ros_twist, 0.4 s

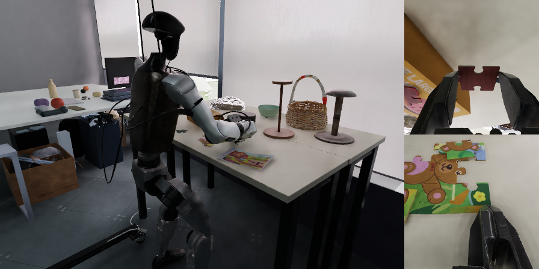R 306 -52 11, 19 82 -54, 98 -20 4, 0. L 253 265 81, 15 21 -97, -83 56 -1, 43. Camera -397 -835 400, 54 77 -33, 82 -58 0

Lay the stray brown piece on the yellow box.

right_twist: {linear: {x: 0.000, y: 0.000, z: 0.000}, angular: {x: 0.00, y: 0.00, z: 0.00}}
right_gripper: {position: 0.000}
left_twist: {linear: {x: 0.137, y: -0.005, z: 0.037}, angular: {x: -0.01, y: 0.02, z: 0.00}}
left_gripper: {position: 0.041}
